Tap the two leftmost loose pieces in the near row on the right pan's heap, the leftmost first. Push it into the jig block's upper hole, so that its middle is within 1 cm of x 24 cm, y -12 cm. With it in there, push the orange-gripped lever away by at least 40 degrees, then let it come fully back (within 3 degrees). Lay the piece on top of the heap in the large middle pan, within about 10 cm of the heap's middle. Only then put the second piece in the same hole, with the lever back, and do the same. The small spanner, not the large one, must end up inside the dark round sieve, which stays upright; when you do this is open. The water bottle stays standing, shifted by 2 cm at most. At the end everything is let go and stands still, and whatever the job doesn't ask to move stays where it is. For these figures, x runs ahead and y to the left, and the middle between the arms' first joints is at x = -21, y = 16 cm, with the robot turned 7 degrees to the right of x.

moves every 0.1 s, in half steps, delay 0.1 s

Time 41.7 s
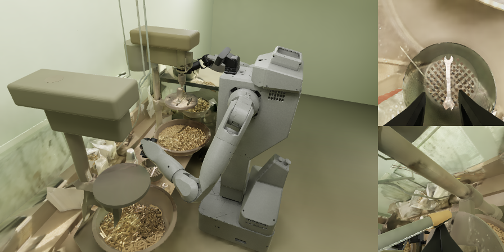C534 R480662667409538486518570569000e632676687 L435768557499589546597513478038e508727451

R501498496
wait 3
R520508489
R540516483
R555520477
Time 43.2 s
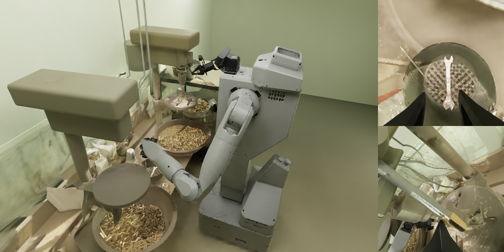C534 R504659657407534485515571569005e647696670 L435768557499589546597513478038e508727451

R523554459515504495517
R507552463515504497500
R492554466524510500500
R493548458522506500500
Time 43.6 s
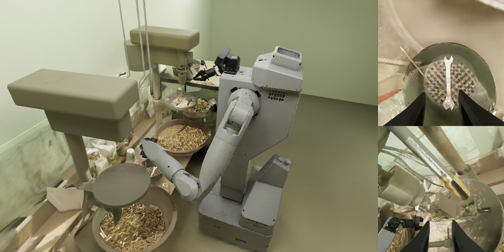C534 R506668650407535495518560578026e653696666 L435768557499589546597513478038e508727451

R494546452523504498500
R489552459529508499500
R493552458523504498500e493484515
R486538465518502499500e479480529
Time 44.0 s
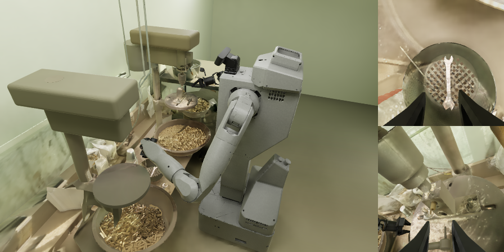C534 R504677640406534504520546587026e652694668 L435768557499589546597513478038e508727451

R477532482516506499500
R474526485516504499500
R477514492516504501500
R480512500508502499500
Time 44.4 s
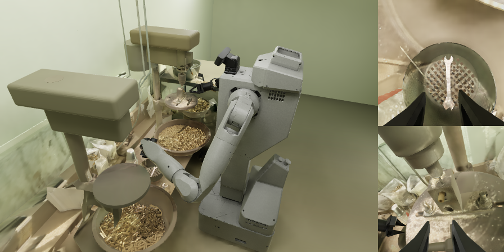C534 R500682634406532510522537590026e647689674 L435768557499589546597513478038e508727451

R480504509
R483502513
R486506510
R486506510
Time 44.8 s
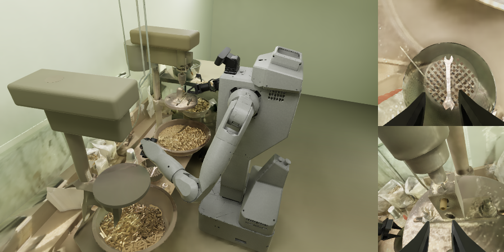C534 R496682635405531511522535591026e642686679 L435768557499589546597513478038e508727451

R486508510
R488506510
R494506509
R499506508
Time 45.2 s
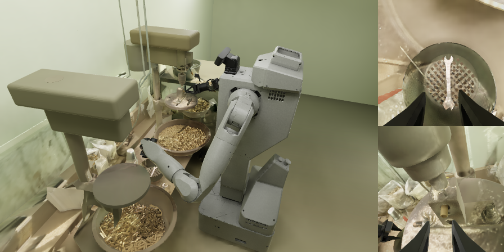C534 R493682635405530511521535591026e639685681 L435768557499589546597513478038e508727451

R501510504e497490506
R501510504
R501512504
R501510504
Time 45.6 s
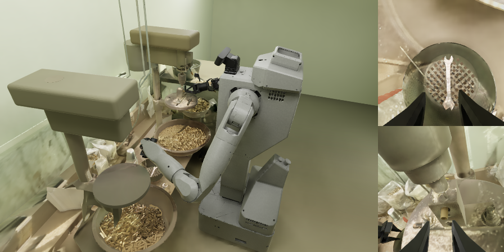C534 R493682635405531511522535591026e638684682 L435768557499589546597513478038e508727451

R501508504
R502504502
R502504502
hold
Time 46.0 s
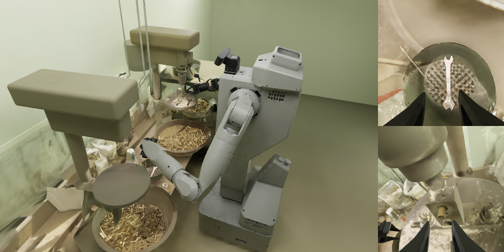C534 R493683636406531511523535591026e638684682 L435768557499589546597513478038e508727451

hold
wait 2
R492502501
R486504502
R483496505
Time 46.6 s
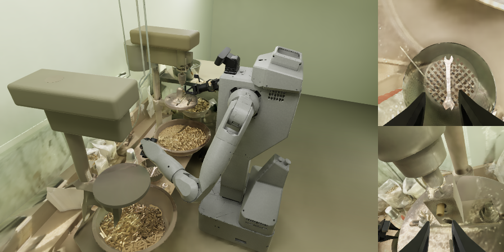C534 R493685636406533511523535591026e638683682 L435768557499589546597513478038e508727451

R485490505
R485496503
R485496505
R487492506
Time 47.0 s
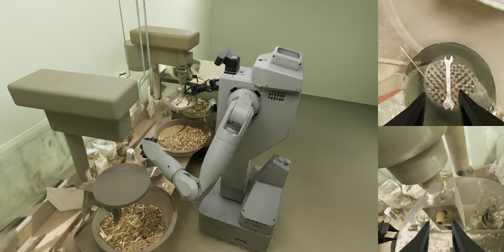C534 R490685636406532511523534591026e635683684 L435768557499589546597513478038e508727451

R493494503
R498496500
R498498500500500500492
R498500500500500500492
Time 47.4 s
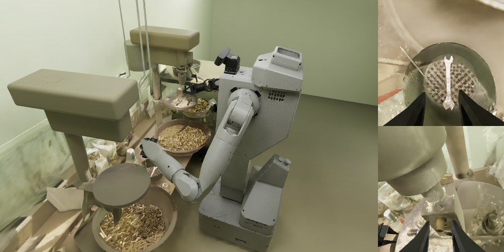C534 R489684637406532512523534591024e633683684 L435768557499589546597513478038e508727451

R498498500500500500486
R500500500500500500489
R500500500500500500492
R500500500500500500493
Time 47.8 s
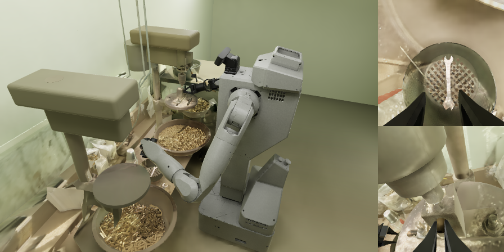C534 R489684637406532512523534591009e633683684 L435768557499589546597513478038e508727451

R500500500500500500495
R500500500500500500495
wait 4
R517500495
R532500489
R555506487503498496493
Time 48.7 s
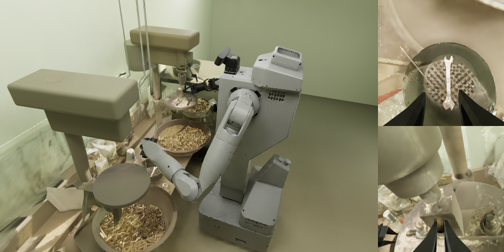C534 R490684637406532512524534591008e634683684 L435768557499589546597513478038e508727451

R569508488505496495493
R586510495510492492493e613536422
R604512500513490486493e640558386
R623520503515488482493e663576348
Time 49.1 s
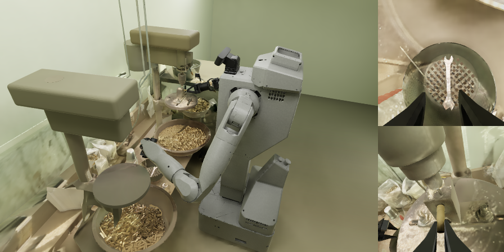C534 R496682636406532511522532592008e642683680 L435768557499589546597513478038e508727451

R614520508513492482493e649580347
R624532512516492480493e659576325
R631544515518492477493e664564307
R637556516519490475493e666546296
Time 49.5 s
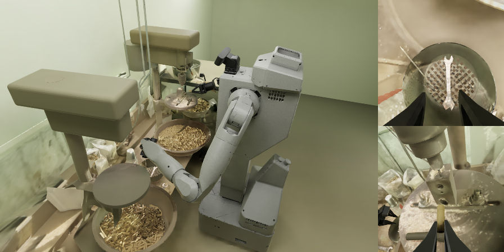C534 R507683635407535507517525595008e657692665 L435768557499589546597513478038e508727451

R619552517516494476493e634544314
R603574512514496476493e618532326
R590594508514496476493e601522343
R575608503512496476493e583512362
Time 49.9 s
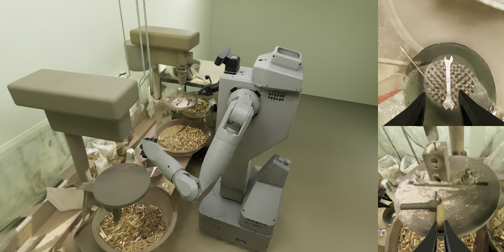C534 R518690636409541506514516598008e670698647 L435768557499589546597513478038e508727451

R554588503507500481493e555514392
R531582497502500486493e531512428
R509572497503500492493
R501574494503500492493
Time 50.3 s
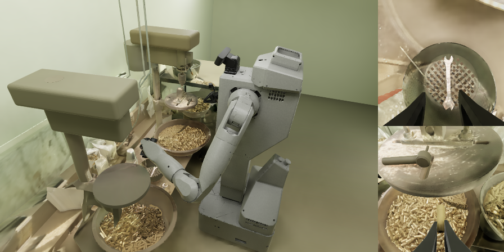C534 R525707636414550507514510598008e678700631 L435768557499589546597513478038e508727451

R501550496503500494493e500514480
R501550496503498494493e497522471
R500558500503500494493
R501574494501498492493
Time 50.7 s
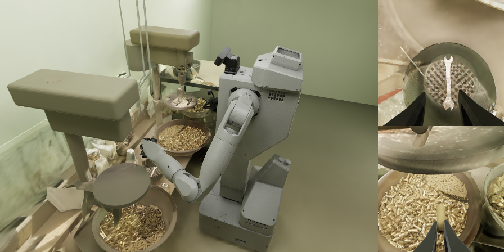C534 R525717634416553507513507599008e679702629 L435768557499589546597513478038e508727451

R500550498503500494493e498512486
R499548496503498494493e495518481
R497558493503498496493
R497572493503498494493
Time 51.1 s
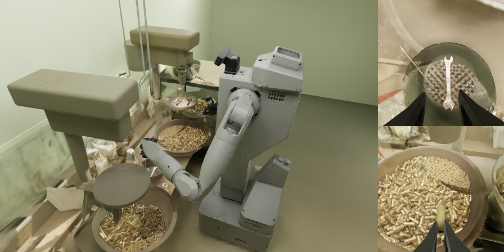C534 R525729633418557507512505599008e678703627 L435768557499589546597513478038e508727451

R498550500503500494493
R487542494505500497493e481528491
R476550488505500497493e471540491
R471564481501500496493
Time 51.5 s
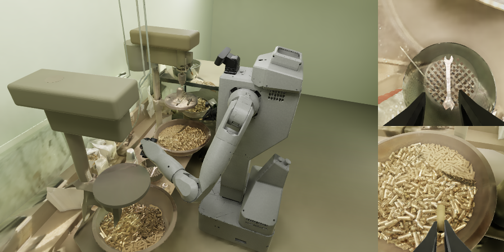C534 R524741631420560508511502599008e676706626 L435768557499589546597513478038e508727451

R479540494
R467528490504500501493
R455532480
R442540470500498500493
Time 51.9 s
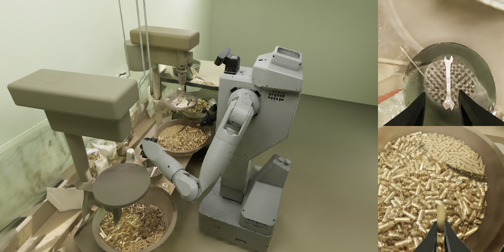C534 R519751627422561508511501599008e670713626 L435768557499589546597513478038e508727451

R459522491
R457518490
R449524477
R441532467
